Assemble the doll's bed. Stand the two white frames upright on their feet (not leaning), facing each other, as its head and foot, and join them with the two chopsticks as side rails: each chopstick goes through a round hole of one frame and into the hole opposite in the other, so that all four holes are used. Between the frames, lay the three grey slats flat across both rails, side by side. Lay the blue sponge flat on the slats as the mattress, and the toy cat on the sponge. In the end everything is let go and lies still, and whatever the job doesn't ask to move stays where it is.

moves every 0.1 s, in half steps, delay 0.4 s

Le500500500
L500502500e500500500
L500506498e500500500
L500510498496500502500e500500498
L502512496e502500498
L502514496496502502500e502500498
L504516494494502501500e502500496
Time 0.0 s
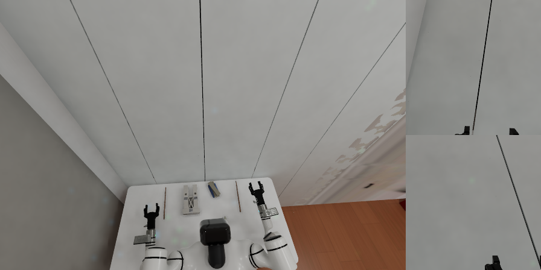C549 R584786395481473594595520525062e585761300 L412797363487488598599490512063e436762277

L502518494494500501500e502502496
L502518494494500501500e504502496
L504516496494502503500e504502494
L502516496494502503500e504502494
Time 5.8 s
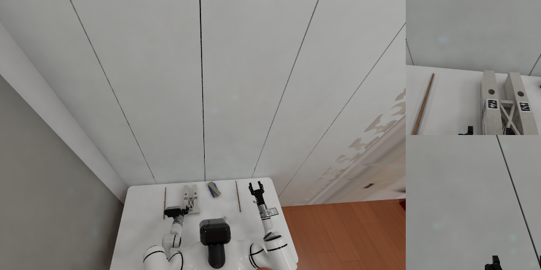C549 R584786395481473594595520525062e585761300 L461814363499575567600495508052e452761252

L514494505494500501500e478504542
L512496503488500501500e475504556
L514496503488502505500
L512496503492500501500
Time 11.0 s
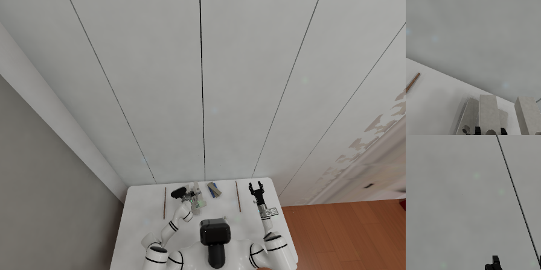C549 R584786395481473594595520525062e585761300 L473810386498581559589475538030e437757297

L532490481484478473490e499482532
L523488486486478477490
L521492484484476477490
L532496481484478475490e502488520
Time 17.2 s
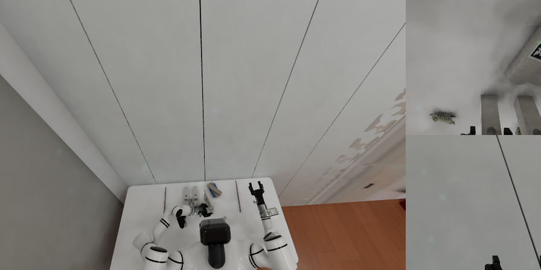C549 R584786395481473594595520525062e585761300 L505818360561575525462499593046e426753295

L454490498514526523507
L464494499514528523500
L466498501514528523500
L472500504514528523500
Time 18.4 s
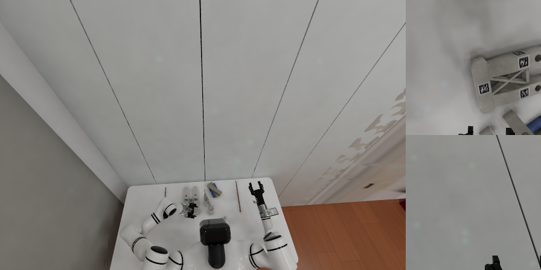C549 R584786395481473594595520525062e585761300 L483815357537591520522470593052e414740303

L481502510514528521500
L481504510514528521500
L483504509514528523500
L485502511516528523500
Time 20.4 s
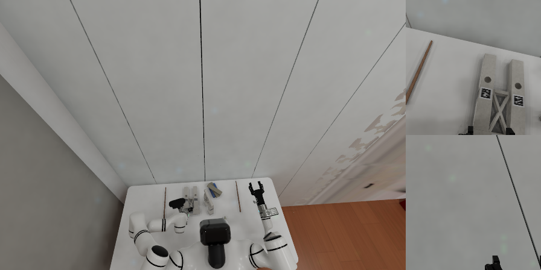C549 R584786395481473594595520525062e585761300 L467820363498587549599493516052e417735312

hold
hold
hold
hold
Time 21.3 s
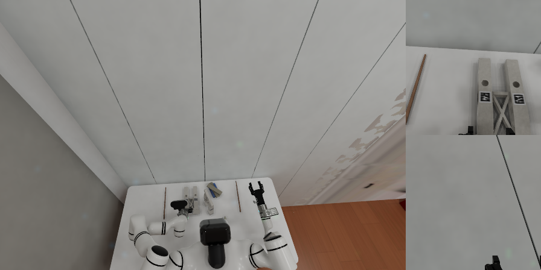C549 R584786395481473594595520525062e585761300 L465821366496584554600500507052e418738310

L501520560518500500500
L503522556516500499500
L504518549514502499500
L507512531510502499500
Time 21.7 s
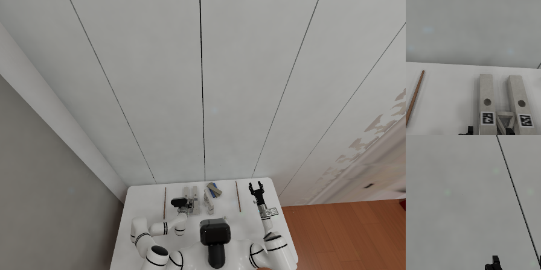C549 R584786395481473594595520525062e585761300 L464824377495577564600501507052e420742308

L504514522506500501500e517520487
L504518520504500500500e519520488
L505518514504500498500
L507514513
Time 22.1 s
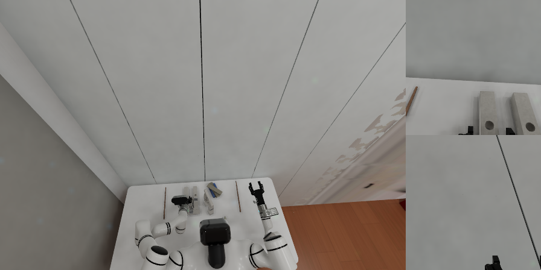C549 R584786395481473594595520525062e585761300 L463827387494570571600500507052e424746306

L505508510
L503506508
L505508510502502500500
L503510510
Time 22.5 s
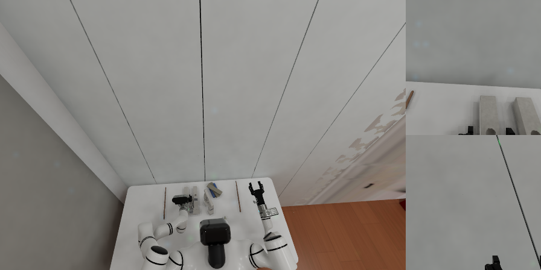C549 R584786395481473594595520525062e585761300 L463831391494568573600500508052e427749304

L507508509502500498500
L505506506
L506502504502502500460
L504500502502500500460
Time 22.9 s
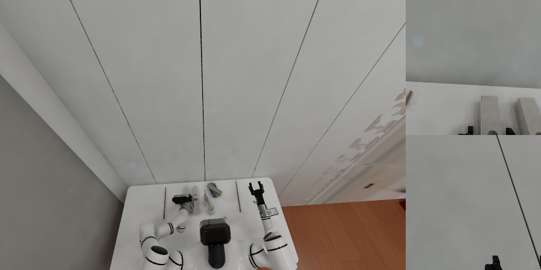C549 R584786395481473594595520525062e585761300 L463833392494568573600501507052e428750304

L504500500500500500461
L504500498500500500471
L502500500500500500471
L502500500500500500471
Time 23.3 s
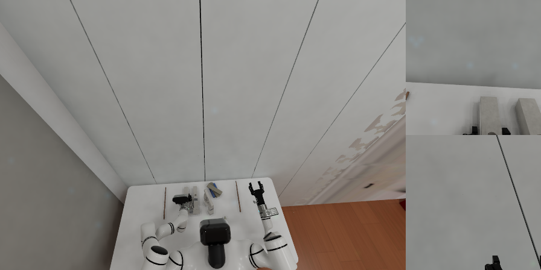C549 R584786395481473594595520525062e585761300 L463833394494567574600500507030e429750304

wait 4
L502486498498498498490
L501472494496496496490
L495452492495490490490
L487444487491484485490
L488446481490478481490
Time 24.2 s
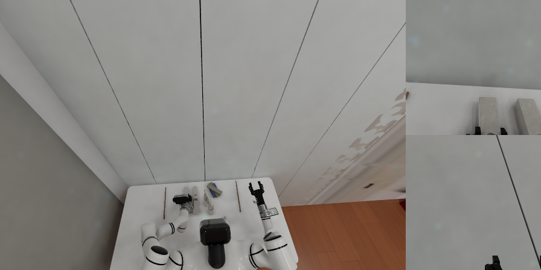C549 R584786395481473594595520525062e585761300 L464833393495568574600500508030e428750305

L488452475486474477490
L490462471484474475490
L490468473486476477490
L490474471486476477490
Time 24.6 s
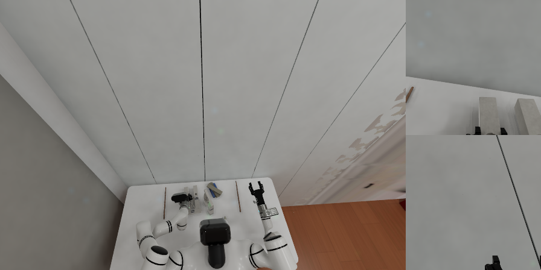C549 R584786395481473594595520525062e585761300 L465823389495572569598489518030e424746306

L493480469484474477490
L491482469484474477490e489502487
L495482469484474475490e489502483
L493488467484474475490
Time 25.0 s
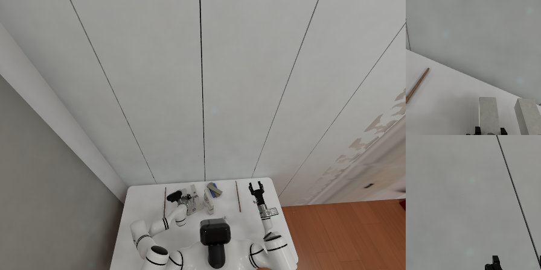C549 R584786395481473594595520525062e585761300 L465816383499580560590474536030e420744305

L495490469484476475490
L493490469484476477490
L495488469484474477490
L495490469484474475490
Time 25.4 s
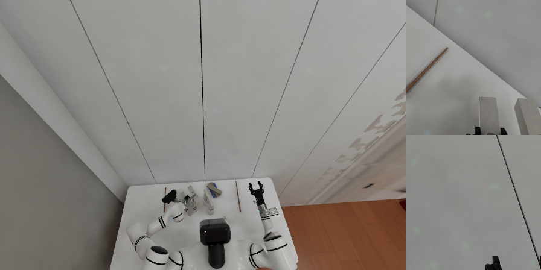C549 R584786395481473594595520525062e585761300 L464812377504587550575464556030e418743303

L495492469486476475490
L493494467484476477490
L495494467484474475490
L497494470484474475490
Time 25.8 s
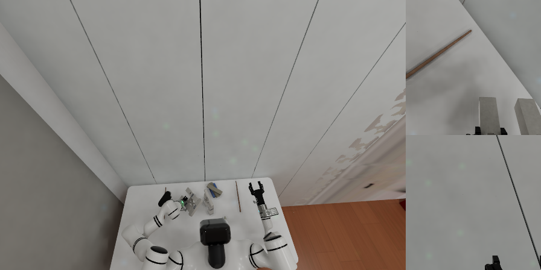C549 R584786395481473594595520525062e585761300 L465810371513590541556459572030e415743300

L495496467484476477490
L495496469484476477490
L495496467484474475490
L495498467484474475490
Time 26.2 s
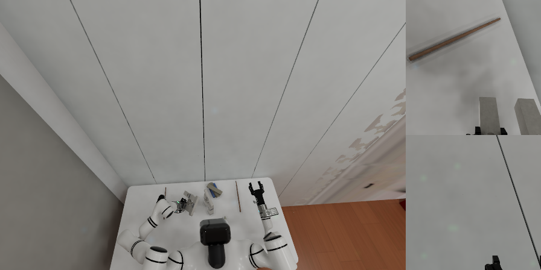C549 R584786395481473594595520525062e585761300 L464809364523591534534460585030e412743295

L495500469484474475490
L496502472484474475490
L497506470484474475490
L497508468484474475490
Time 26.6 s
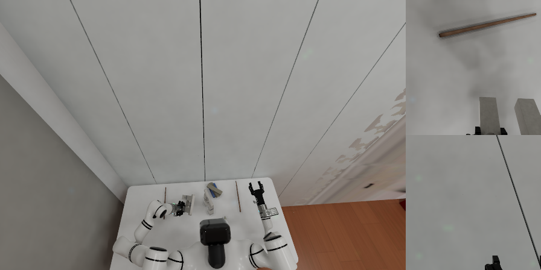C549 R584786395481473594595520525062e585761300 L465808358534590528512466593030e410744289

L497510468484474475490
L499516470484474475490
L499520470484474475490
L500528474486478477490
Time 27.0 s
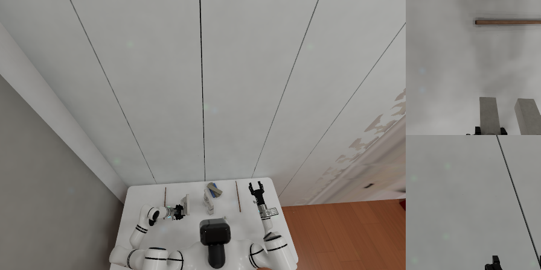C549 R584786395481473594595520525062e585761300 L464809351546585526489477597030e410745281

L500530480490482481490
L501524486493484485490
L501520490495490490490
L499518494497494494490
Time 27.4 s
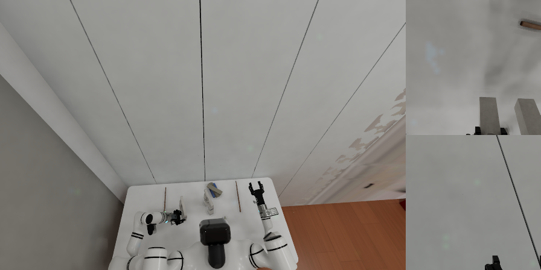C549 R584786395481473594595520525062e585761300 L464813345556579525470491595030e411748272

L498514498498496496490
L500512498498496496490
L500512498
L500512498
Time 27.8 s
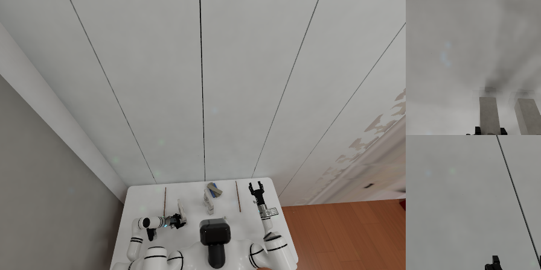C549 R584786395481473594595520525062e585761300 L464818343560576526462498593030e414749268

L500512498
L500510500
L500504500
hold
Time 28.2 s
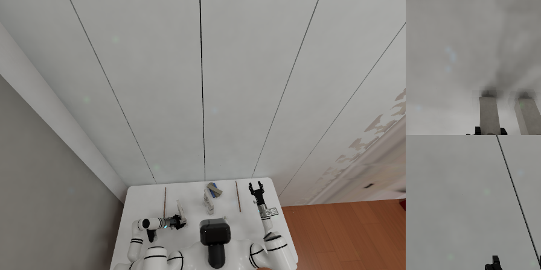C549 R584786395481473594595520525062e585761300 L464821343561575526461499592030e415750268

hold
hold
L498502500
hold
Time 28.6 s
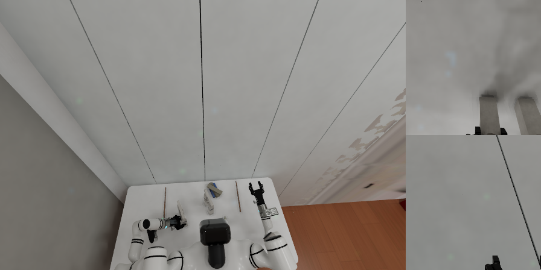C549 R584786395481473594595520525062e585761300 L464822342561575526461500592030e415751267

L500504500
hold
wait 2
L498502500500498500517
L498502500500498500517
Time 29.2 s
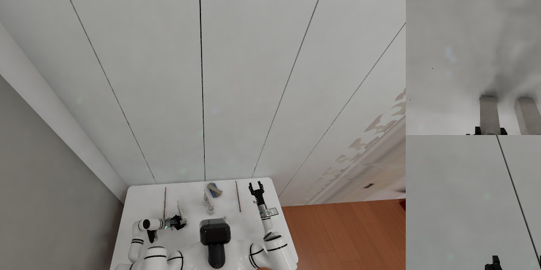C549 R584786395481473594595520525062e585761300 L464822342561575526461499592030e416751267

L500500500500500500514
hold
hold
hold
hold
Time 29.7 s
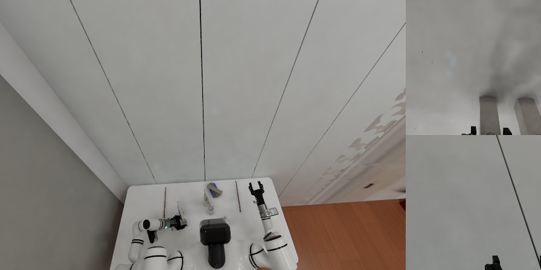C549 R584786395481473594595520525062e585761300 L464822342561575527460499592046e416751267

R503504492494500498464 L485492493
R505508484488500497464 L471484488
R500522472480504496476e439522409 L451478482502504504500
R499528468476502494494 L444474479503510506500
R515524463476508496500 L441478481507516513481
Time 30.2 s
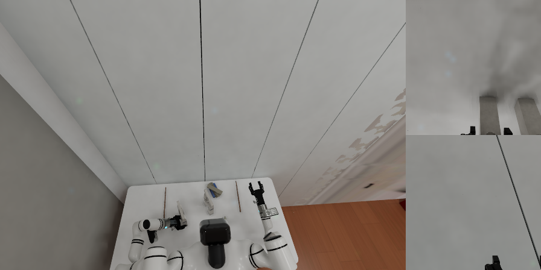C549 R585785396480473594594520526050e583762296 L464822342561575527461499592046e415750267

R519526463474510496500 L443484485508522519481
R509528465474510496500 L453490490510526521488
R499528470476512494500 L458492496512528523500
R488528471476512498500 L466498499512530523500
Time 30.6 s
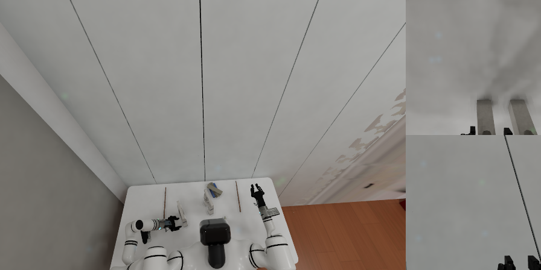C549 R583788391479488597595519523027e575764279 L454817339559577525468494594039e410746265

R490528471476514498500 L470502501512530523500
R486526473478514496500 L476504502514530523500
R486528473476514496500 L478504504514530523500
R484526475476512498500 L479504506512528521500
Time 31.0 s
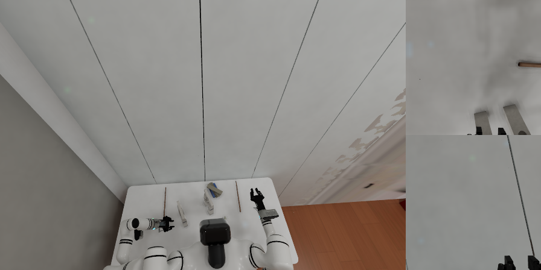C549 R581793385485505599597520514027e574761262 L446816337551583520489483598027e406742266

R484526473476512496500 L479506508512528521500
R484528473476510494500 L481506506514530523500
R484528473476510494500 L481506506514530523500
R486528473476508494500 L481508508514528521500
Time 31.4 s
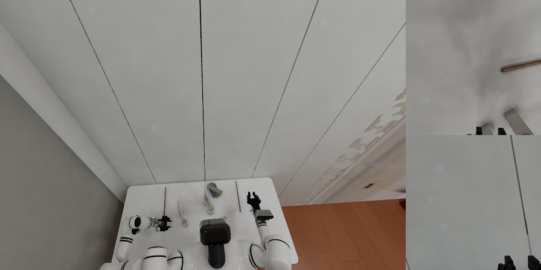C549 R576797380493521598598520502027e571757253 L441816338542589518514474595027e404739267

R486526473476506496500 L481508508514528523500
R488526475476504496500 L483508507512530523500e492488501
R486524477476502494500e537502513 L483508507512530521500e492488501
R486526477476500494500e536504521 L483506511514528521500
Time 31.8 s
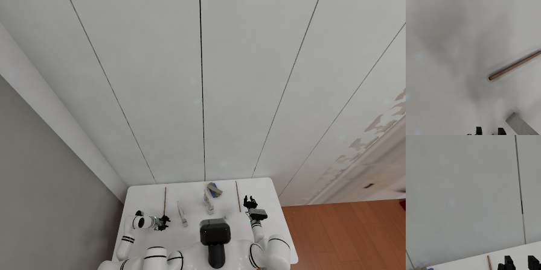C549 R572803375501537593598516493027e574754248 L438818339531593520539469587027e403738268

R484526477476500498500 L485508511514528523500
R488526477476496496500 L485510507512530523500
R486524479478494498500 L487508509514530521500
R488524477478492496500 L487508507514528521500
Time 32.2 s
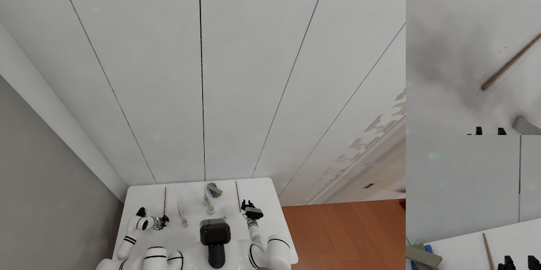C549 R569808370504553585599511488027e583754250 L435820341521595523562469572027e402737268

R488524477476492496500e542506548 L485510507512528521500
R490524479476492498500e542506552 L487510507512528521500
R490522481478490496500 L487508509514528521500
R492524479478492496500 L489508507514528521500
